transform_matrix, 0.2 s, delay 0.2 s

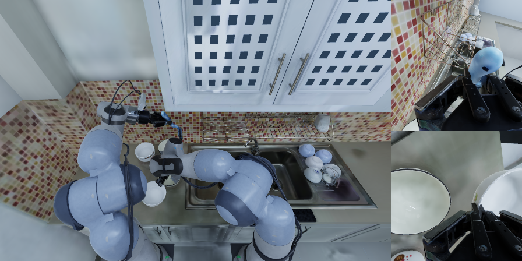R 351 241 140, -22 34 -91, -85 39 36, 6. L 571 172 450, 15 -91 -40, -95 -24 21, 24. Camera -103 11 1077, 69 1 -72, 0 -100 -2
right matrix: -0.477 -0.850 -0.224 0.351 -0.855 0.389 0.343 0.241 -0.204 0.355 -0.912 0.140; gripper: 0.006
left matrix: 0.283 -0.948 0.145 0.571 -0.345 -0.242 -0.907 0.172 0.895 0.207 -0.396 0.450; gripper: 0.024

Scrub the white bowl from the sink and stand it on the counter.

right matrix: -0.398 -0.888 -0.229 0.360 -0.913 0.359 0.196 0.306 -0.092 0.287 -0.953 0.113; gripper: 0.000
left matrix: 0.277 -0.950 0.144 0.569 -0.339 -0.237 -0.910 0.170 0.899 0.204 -0.388 0.452; gripper: 0.000
